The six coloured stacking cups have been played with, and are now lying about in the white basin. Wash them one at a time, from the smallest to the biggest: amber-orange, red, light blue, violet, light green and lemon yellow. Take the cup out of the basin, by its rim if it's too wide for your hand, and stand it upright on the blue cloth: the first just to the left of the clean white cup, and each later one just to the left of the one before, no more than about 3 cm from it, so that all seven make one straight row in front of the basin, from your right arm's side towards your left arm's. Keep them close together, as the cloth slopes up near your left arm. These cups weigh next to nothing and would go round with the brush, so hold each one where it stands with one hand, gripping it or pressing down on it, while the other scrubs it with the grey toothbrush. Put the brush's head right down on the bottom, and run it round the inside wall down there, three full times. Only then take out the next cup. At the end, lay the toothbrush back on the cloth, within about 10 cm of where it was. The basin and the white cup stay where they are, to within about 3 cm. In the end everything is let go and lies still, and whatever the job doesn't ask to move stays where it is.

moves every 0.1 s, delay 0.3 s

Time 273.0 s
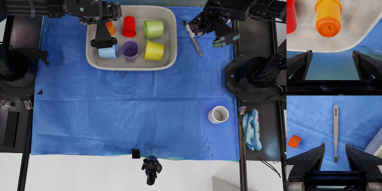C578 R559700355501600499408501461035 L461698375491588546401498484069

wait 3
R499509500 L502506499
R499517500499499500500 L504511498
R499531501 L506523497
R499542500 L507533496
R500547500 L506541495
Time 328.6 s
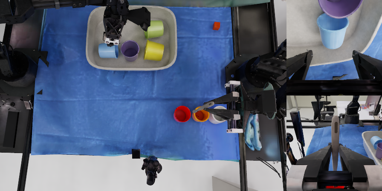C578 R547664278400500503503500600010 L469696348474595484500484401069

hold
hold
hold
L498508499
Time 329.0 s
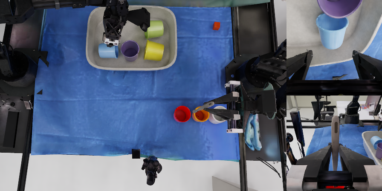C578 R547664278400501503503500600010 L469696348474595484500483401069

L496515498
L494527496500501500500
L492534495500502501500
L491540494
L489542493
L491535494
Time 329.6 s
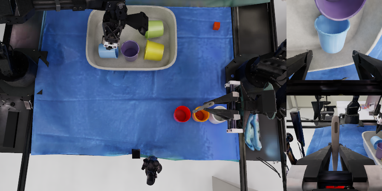C578 R547664278400501503503500600010 L467702347474595484499483401069

L493528495
L495518497
L497511498
L499505499
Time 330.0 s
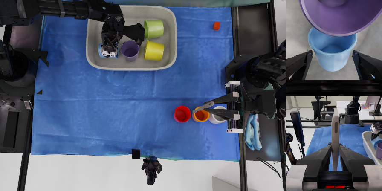C578 R547664278400501503503500600010 L463716345473595484498483401069

L500502499
hold
hold
hold
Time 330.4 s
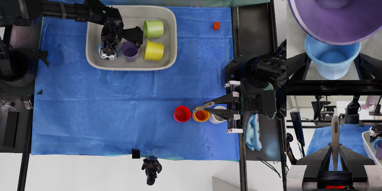C578 R547664278400501503503500600010 L462719344473595484498483401069

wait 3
L500500500500500499460
L500500500500500499460
L500500500501500500460
L500500500500500500460
L500500500500500500460
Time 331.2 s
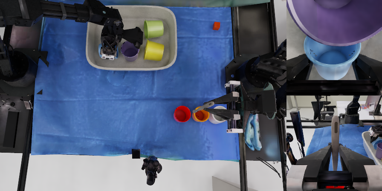C578 R547664278400501503503500600010 L462720344473595484498483402059

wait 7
L500493500
L500488500
L501469500
L503449501
L505429502501500497490
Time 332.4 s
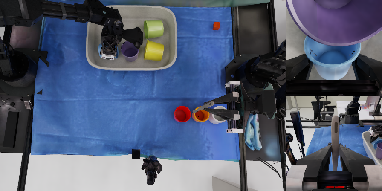C578 R547664278400501503503500600010 L462719344472595484498483402059

L504419501501500497490
L523434494507500484490
L542453487512501471490
L560472473513503459490
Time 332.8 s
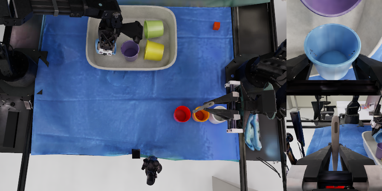C578 R547664278400501503503500600010 L462704344471594484497482402059

L567483465512504454490
L567489457508503454490
L565490453505504456490
L560492447501505459490
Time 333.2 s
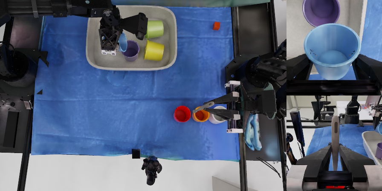C578 R547664278400501503503500600010 L476692338504600496492496400059

L557493443498506461490
L550503440496506467490
L542517438494507472490
L536525436492508476490
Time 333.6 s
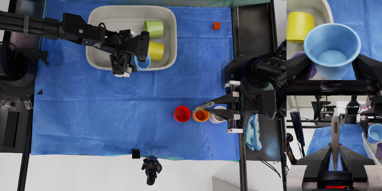C578 R547664278400501503503500600010 L498691320553585499486507401059

L532526435491508477490
L527526434489509478490
L524525433489510477490
R490502500 L516531456493507484490
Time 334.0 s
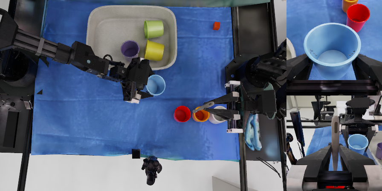C578 R547664278400501503503500600010 L513697297577562488480505402059

R480504500 L510535479496503491490
R463506501 L508526497498500496490
R452506501 L508515503499499497490
R446506500 L508502503499499497490
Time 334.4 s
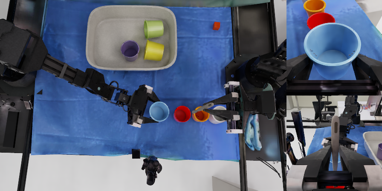C578 R546665277400500502502499600010 L518711277586544473470500405059

R445506498 L507496503499499497490
R454504499 L508493503499498497490
R463501498 L508492503499498497490
R478498498 L507493502
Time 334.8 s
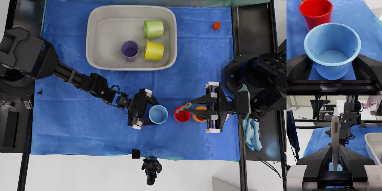C578 R530668278400501503503499600010 L518718276586543472470500405059

R489496500 L507493501
R495495501 L505494502
R497495501 L503497502
R496495502 L502499502
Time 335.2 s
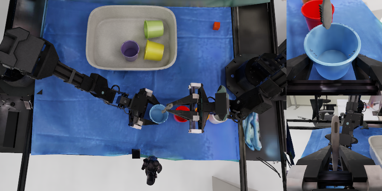C578 R520671277400502503503498600010 L519717276587542473471499404059

R497495502 L502499502
R497495502 L501499502
R498496501
R499498501
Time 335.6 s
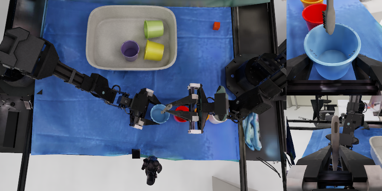C578 R519670277400501502502499600010 L520716277587541473471500404059

hold
hold
hold
L501505499
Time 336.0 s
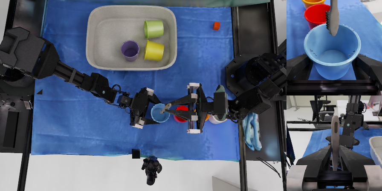C578 R518670277400501503503500600010 L520716277588540474471500404059

L502508499
R505506500 L504511499
R509513500 L505510500499501499490
R512529500 L504508500
R513543499502499498491 L503504500
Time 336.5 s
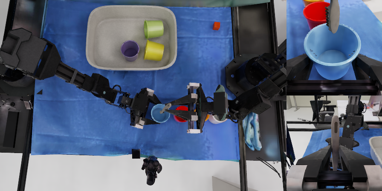C578 R518669277400501503503500600010 L520718277587541474471500404059

R509550499503499498491 L502502500
R506552500504499498491 L501503500
R505544499504498498491 L500502500
R505535500503499498491 L500503501
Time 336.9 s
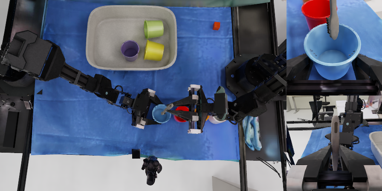C578 R521677278400500504504503600010 L522720277588539473470500405059

R505524501503499499491 L499502500
R505517501 L499503501
R505510501
R505508502 L499502500
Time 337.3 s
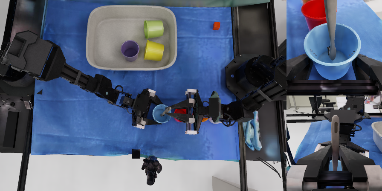C578 R521690278400500504504501600010 L522720277588539473470500405059

R504507501
R504508501501500497491 L499503500
R505507501501499497491 L500502501
R504507501
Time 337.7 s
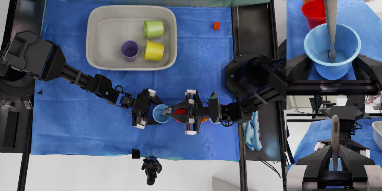C578 R521692277400499503503501600010 L522720277588539473470499404059

R504507501
R504506500
R504505501
R503505500
R503506500
R502506501
R502505500
R502506501
R502506500
R502505500
R502505501
R502505501
R502505501
R497496496500500498491
R491486491498500498491 L499502500
R489490485496500499491
R487493483493500502491
R479493494497500504491
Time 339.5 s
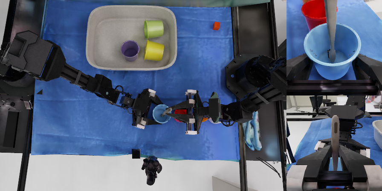C578 R521692277400501503503501600010 L522720277588539472470499405059

R471492505502500505491
R477490519507501504491
R490490526510502503491
R511491521509501501491
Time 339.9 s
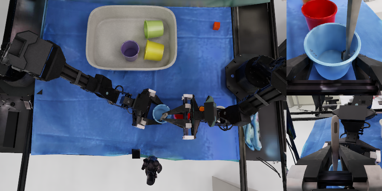C578 R517691273400502502502504600010 L522720277588539472470499404059

R527490515506501500491
R532490501500500500491
R532492489495500500491
R516494481491500501491
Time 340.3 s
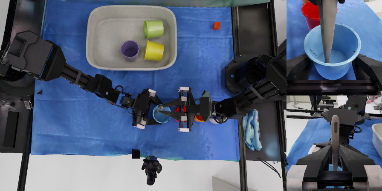C578 R516691280400503503503494600010 L522720277588539472470499404059

R502496478489501502491
R480495484490502504491
R466495487493501505491
R462493500499501506491
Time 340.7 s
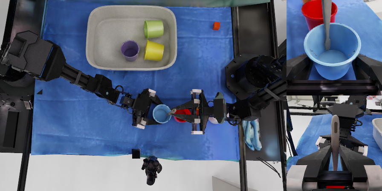C578 R525691276400505502502499600010 L522720277588539472470499404059

R462491512504501506491
R479491520508501504491
R494490524511501503491
R515491518509500501491
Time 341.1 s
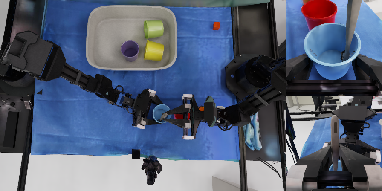C578 R517691274400502502502504600010 L522720277588539472470499404059

R529490514505501500491
R532490501499501500491
R530492488494500500491
R513495481491500501491
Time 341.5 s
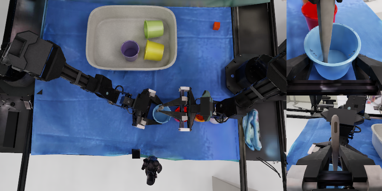C578 R517691280400503503503494600010 L522720277588539472470499404059

R498496478488501502491
R477495485491502504491
R465495488494501505491
R462493502500501506491
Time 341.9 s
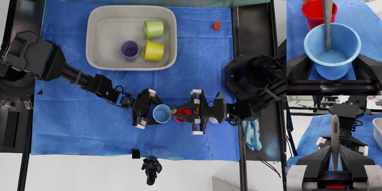C578 R525691276400505502502500600010 L522720277588539473470499404059

R464491515505501505491
R482490521509501504491
R498490524511501502491
R518491517508501501491
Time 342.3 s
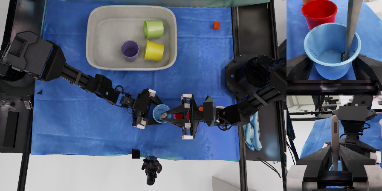C578 R516691274400502502502504600010 L522720277588539473470499404059

R530490512504501500491
R531491497498500500491
R528494486493500500491
R510494480490501502491
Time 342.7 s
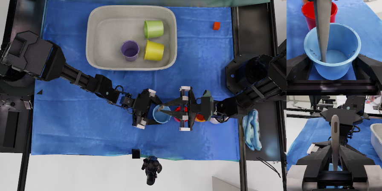C578 R517691281400503503503493600010 L522720277588539473471499404059

R494495478488501503491
R474495486491501504491
R463495492495501505491
R462493506501501506491
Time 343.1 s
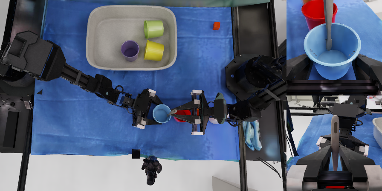C578 R525691276400505502502500600010 L522720277588539473471499404059

R466491516506501506491
R485490522509501504491
R502490524510501502491
R521490516507501500491
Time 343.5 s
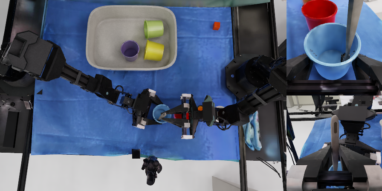C578 R516691274400502502502503600010 L522720277588539473470499404059

R532489509503501500491
R529491494497500500491
R521493484493500501491
R510493488494501501491
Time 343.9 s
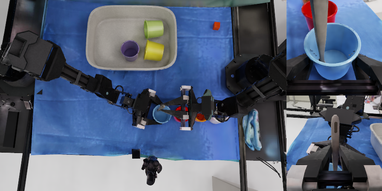C578 R518691281400503503503494600010 L522720277588539473470499404059

R503493495496501502491
R498491499498501503491
R498492499498501503491
R498492499499501503491
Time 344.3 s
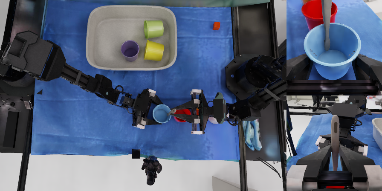C578 R526691277400505502502497600010 L522720277588539473470499404059

R498492499
R498493497
R498495498
R499497500
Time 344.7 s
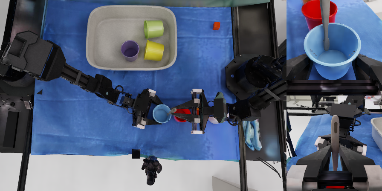C578 R526690278400505503503498600010 L522720277588539473470499404059

R499498500
hold
hold
hold
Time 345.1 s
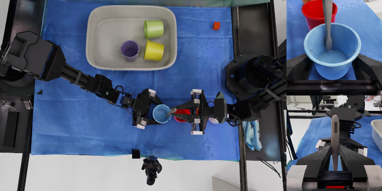C578 R525689277400503503503499600010 L522720277588539473470499404059

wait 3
R490500495
R480500492500500502491
R480496499
R486493508
R492480509
